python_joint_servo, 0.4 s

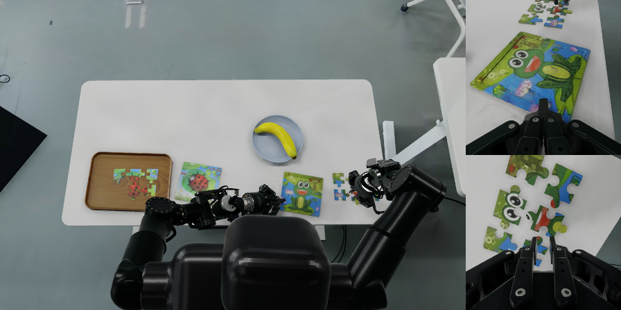R joints 90 -33 -72 71 40 16 -20, 316 -399 41, 0 0 -100, -92 -40 0, 20. L joints -43 -9 4 -55 -55 0 2, 287 -141 18, 21 -78 -59, -96 -26 0, 0. Camera 20 29 1296, 32 1 -95, 3 -100 0
right.servo_j([1.565, -0.569, -1.263, 1.231, 0.705, 0.281, -0.350])
right.gripper.move(0.020)
left.servo_j([-0.753, -0.155, 0.066, -0.968, -0.952, 0.006, 0.040])
left.gripper.move(0.000)

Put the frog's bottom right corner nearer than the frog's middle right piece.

right.servo_j([1.629, -0.456, -1.272, 1.371, 0.513, 0.247, -0.244])
right.gripper.move(0.021)
left.servo_j([-0.751, -0.148, 0.073, -0.970, -0.955, 0.032, 0.029])
